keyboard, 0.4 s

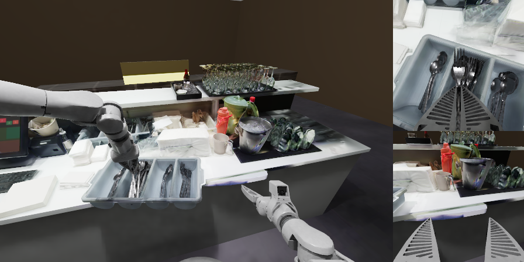R 265 558 478, 1 43 90, 100 0 -1, 119. L -301 513 558, -11 93 34, 94 -1 33, 6. Base. Camera 662, 0 50 87, 100 0 0

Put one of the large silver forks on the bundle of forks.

R> x1 L> d1 r1 s2 x6
